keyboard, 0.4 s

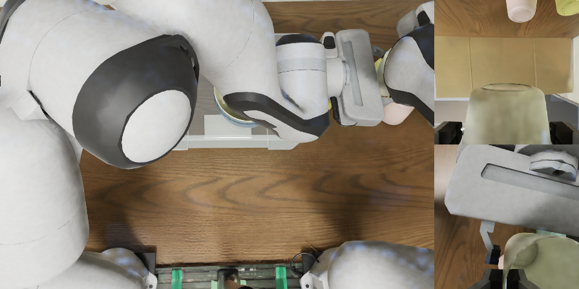R 363 596 324, -3 99 12, -21 -13 97, 3. L 353 635 359, 100 0 4, -4 0 100, 78. Camera 891, 1 95 32, 100 -1 0

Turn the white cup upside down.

R> x3 L> a1
